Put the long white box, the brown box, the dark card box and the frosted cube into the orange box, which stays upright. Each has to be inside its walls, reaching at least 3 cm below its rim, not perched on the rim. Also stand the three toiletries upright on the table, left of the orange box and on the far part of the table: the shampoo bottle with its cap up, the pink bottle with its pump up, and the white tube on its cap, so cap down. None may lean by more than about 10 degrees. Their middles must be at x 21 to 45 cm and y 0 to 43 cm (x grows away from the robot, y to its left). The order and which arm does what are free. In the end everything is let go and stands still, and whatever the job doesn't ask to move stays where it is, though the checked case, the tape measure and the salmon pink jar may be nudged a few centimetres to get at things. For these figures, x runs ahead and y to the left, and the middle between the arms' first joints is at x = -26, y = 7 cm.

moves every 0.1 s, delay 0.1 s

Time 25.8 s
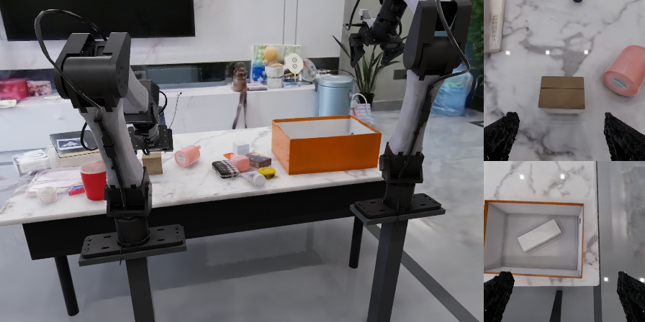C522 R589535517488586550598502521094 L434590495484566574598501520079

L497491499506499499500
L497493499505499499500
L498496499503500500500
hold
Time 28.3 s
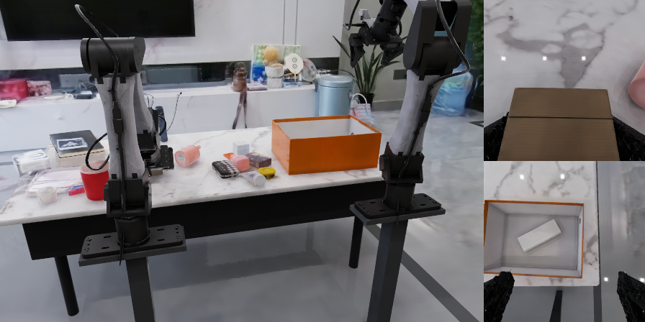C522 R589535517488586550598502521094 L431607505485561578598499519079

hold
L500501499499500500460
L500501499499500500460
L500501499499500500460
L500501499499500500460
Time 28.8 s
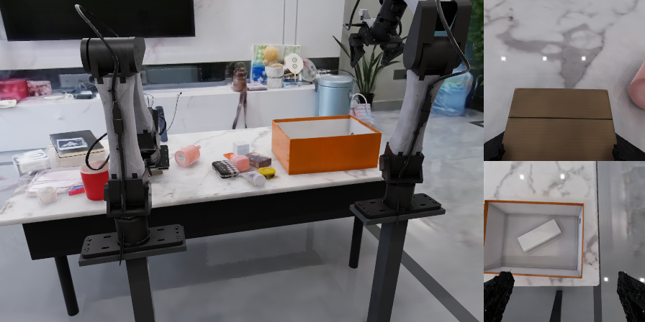C522 R589535517488586550598502521094 L431607505485561578598499519049

L500501499499500500460
L500501499499500500460
L503487498
L505473497499501501490
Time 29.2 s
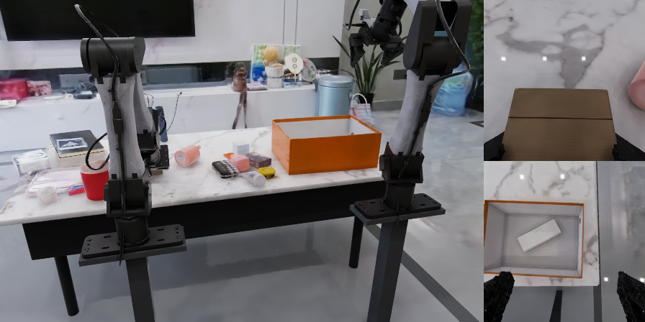C522 R589535517488586550598502521094 L431607505485561578598499519049

L514451496499503502490
L522434496500505502490
L540432496497511503490
L550441492492515503490
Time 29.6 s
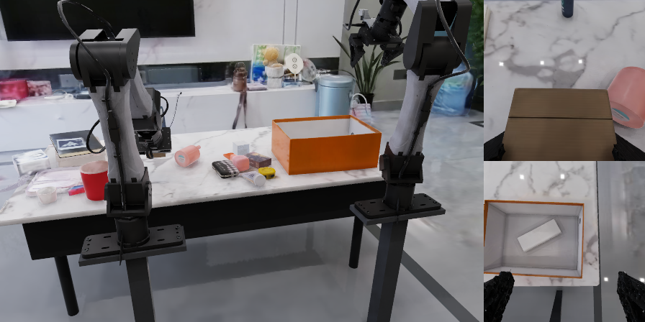C522 R589535517488586550598502521094 L436590508489558580599499514049

L562460491488519504490
L568471491487521505490
L575481493489524505490
L578486499490525504490
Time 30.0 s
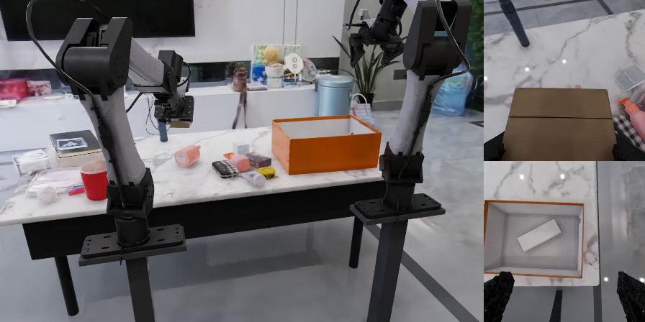C522 R589535517488586550598502521094 L458571510506560579600501492049

L580495503491526502490
L583497505493527500490
L586496506495527497490
L588493508497527495490
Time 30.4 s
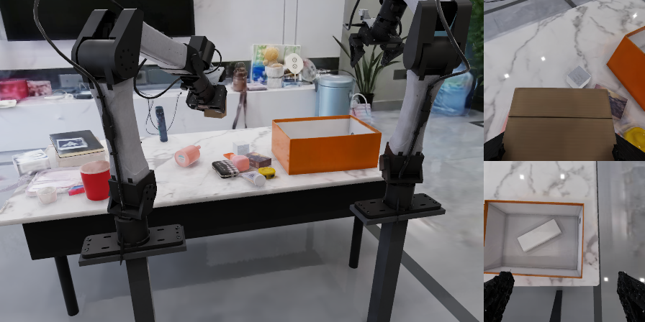C522 R589535517488586550598502521094 L484566514526565571594501465049

L590493509499526493490
L590493509500525493490
L591497510500523493490
L591498511501521493490
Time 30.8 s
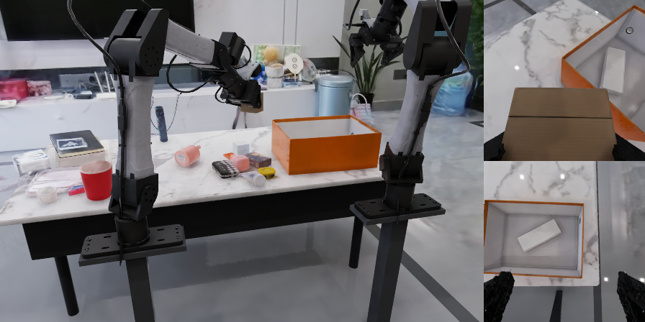C522 R589535517488586550598502521094 L511564520547564561582495442049

L590505512502518494490
L588510512503515496490
L584521514504511499490
L580529515504508501490
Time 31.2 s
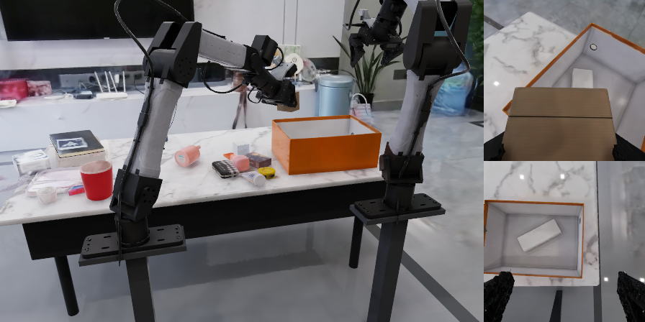C522 R589535517488586550598502521094 L540567527560560553570493429049

L568541515504505503490
L558551515503502504490
L540554512502500504490
L529551511501499504490
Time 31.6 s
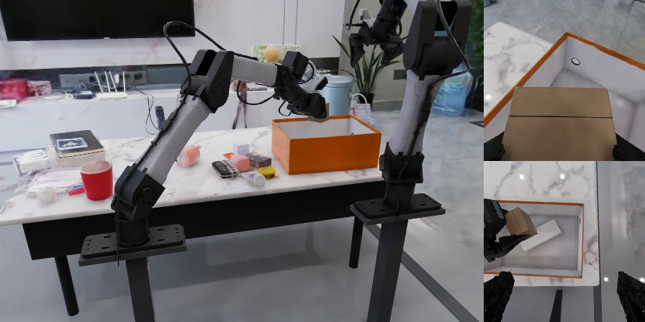C522 R589535517488586550598502521094 L563578533564557550564495423049

L519550507500499505490
L516546507501499504490
L511534501500499504490
L507521498501499503490
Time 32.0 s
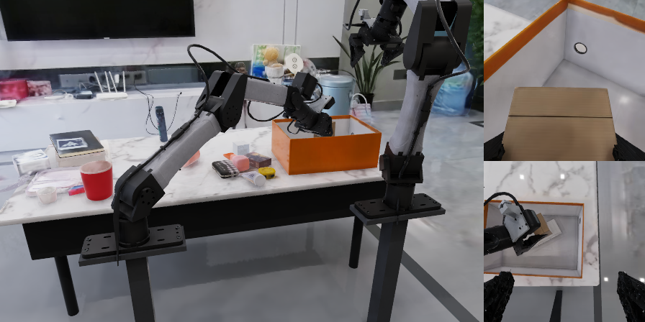C522 R589535517488586550598502521094 L568594537562560550564497424049

L506508496
L506500496
L506500496
L506500496
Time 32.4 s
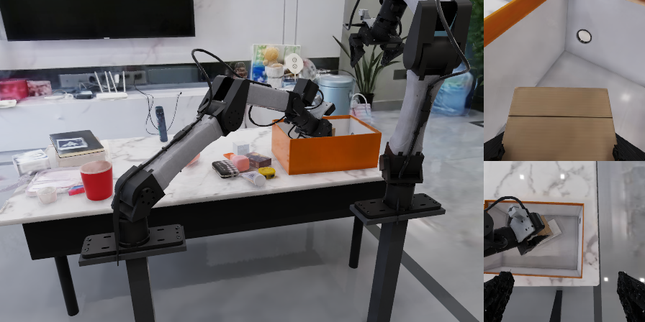C522 R589535517488586550598502521094 L568598537561562550565497424049

L506500497
L504500499
L501500501
L499500503
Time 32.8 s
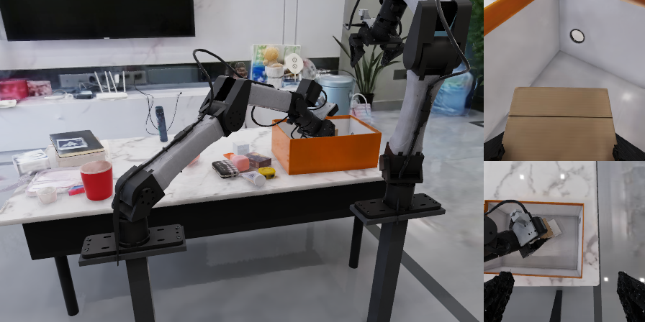C522 R589535517488586550598502521094 L570598535560562550565499424049

L499500503
L499501502
L499502501
L498502501
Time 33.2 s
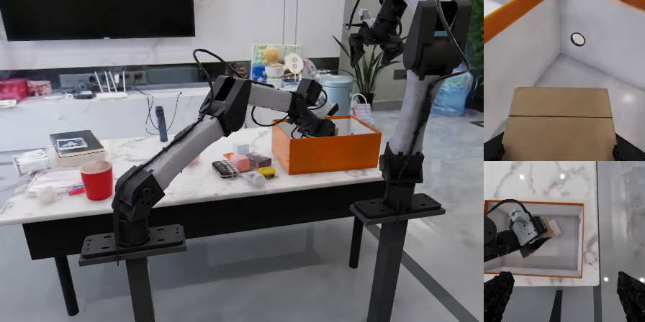C522 R589535517488586550598502521094 L570597536561561551565499424049

L499503501
L499503500
L499503499
R500500500500500500474 L499503499499500500531
R500500500500500500474 L499503499499500500531
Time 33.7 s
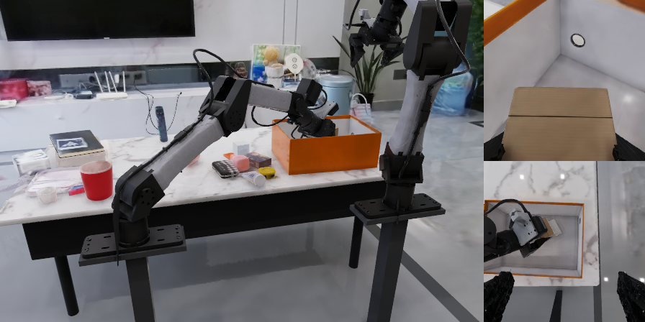C522 R589535517488586550598502521088 L570597536561561551565499424051

R500500500500500500487 L500503499499500500527
L500503498
L499503499
L499503499
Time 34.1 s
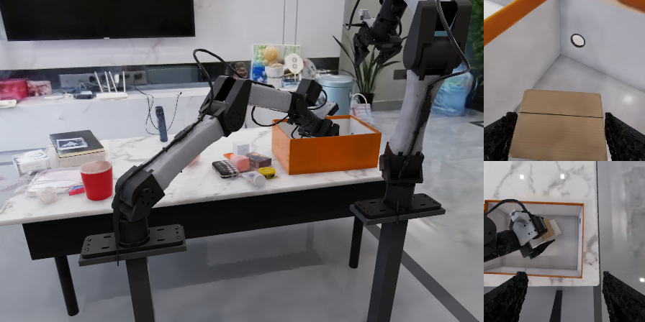C522 R589535517488586550598502521069 L570597536561560551565499424079

L500502499
L497487496
L493472493
L487449489
L483422486
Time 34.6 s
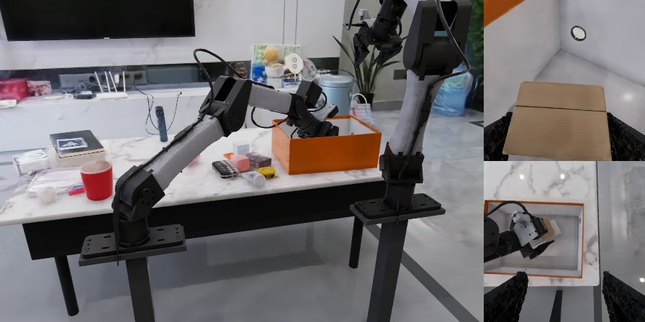C522 R589535517488586550598502521069 L569600535560563550565499424079

L470398483501499497500
L457390480502498496500
L437411476501496499500
L423436478500493502500
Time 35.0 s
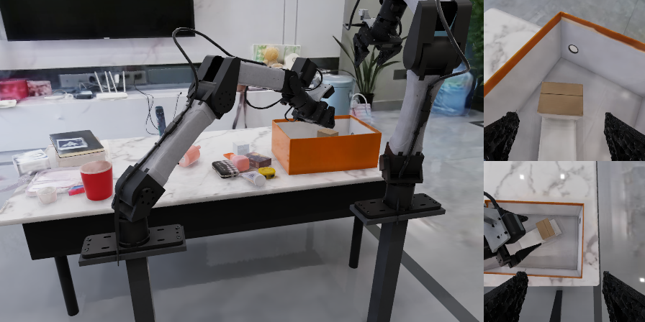C522 R589535517488586550598502521069 L562579529559562551565499424079

L414464479499491505500
L413477482500490506500
L414482482501490506500
L415477485504489505500
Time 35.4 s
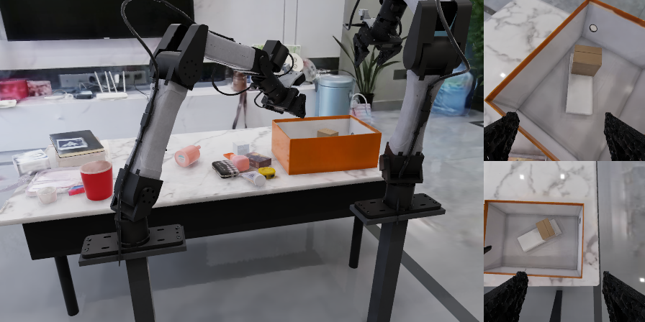C522 R589535517488586550598502521069 L535572521551569552572499430079

R484508503501495497500 L416473486506487505500
R468515505501489494500 L416472486506486505500
R448526510503484490500 L415474486506485505500
R442529516506483488500 L413478485505484506500
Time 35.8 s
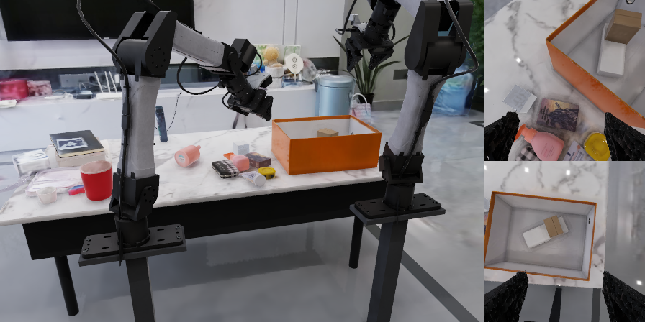C522 R581539516485588546595500531069 L509571515539572557580504441079

R437530522509484488500 L411483483503483507500
R436530527510486488500 L411486481502482507500
R434533532509489489500 L410489478500481506500
R432536533508490490500 L410492476499480506500
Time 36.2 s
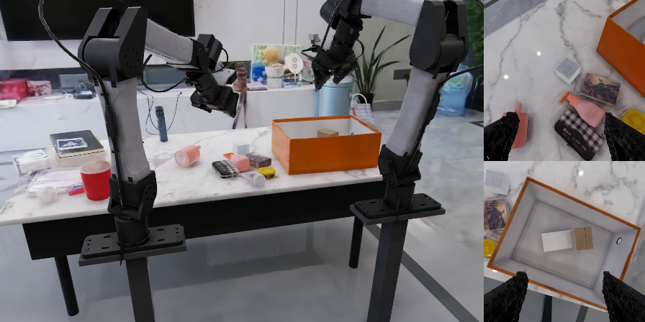C522 R558551518484589544583488555069 L482568511524571566590509457079

R431536531503497494500 L410492475498479504500
R430535529499502498500 L412493475498479503500
R428532529495508502500 L413494475498478500500
R426528528493512505500 L416494475499479498500
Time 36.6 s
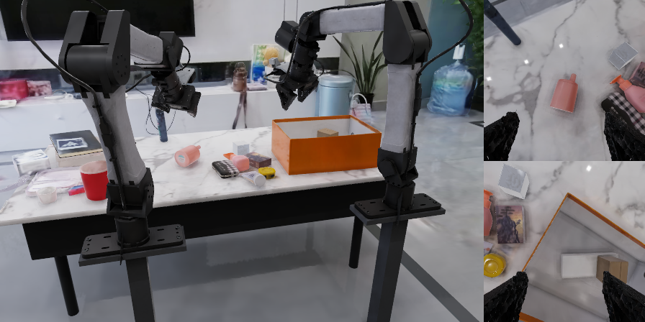C522 R535566524488592538576484563069 L452566507505571570598511481079

R427529525490516506500 L420494476499480496500
R429535519486517506500 L425493477500481494500
R442541511484516504500 L436492480501485493500
R454546505483515502500 L445491483502488493500
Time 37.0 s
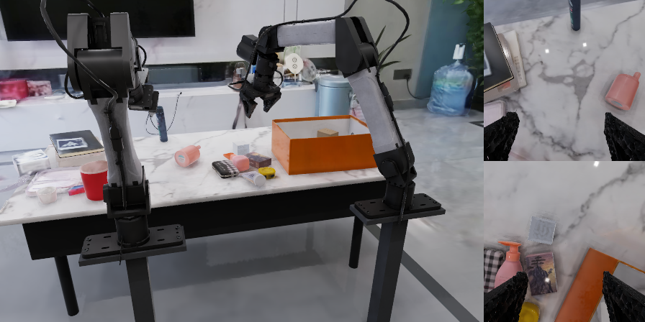C522 R508576535485593533583494555069 L422565502487571569599508510079

R474543500484513500500 L458490487502492493500
R487540499486511499500 L466489492502494493500
R499528494490507498500 L482489497502499494500
R503516493493505498500 L495487500502501496500
